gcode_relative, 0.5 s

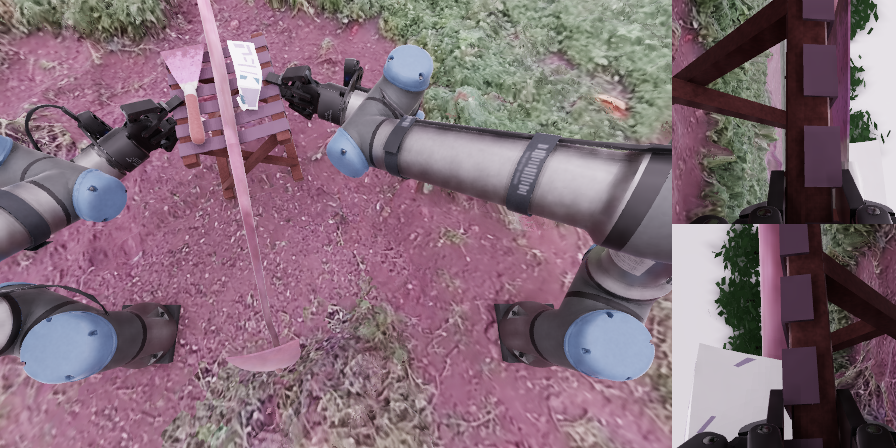R 526 136 258, 37 93 0, 0 0 -100, 27. L 472 332 254, 72 -70 0, 0 0 100, 27. Camera 74 3 750, 27 0 -96, 0 -100 0

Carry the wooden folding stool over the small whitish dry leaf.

T1 G91 G1 X16.6 Y23.8 Z-0.6 A-0.2 B0.1 C0.2 S0.0
T2 G91 G1 X15.5 Y23.5 Z-0.1 A0.0 B0.2 C0.8 S0.0
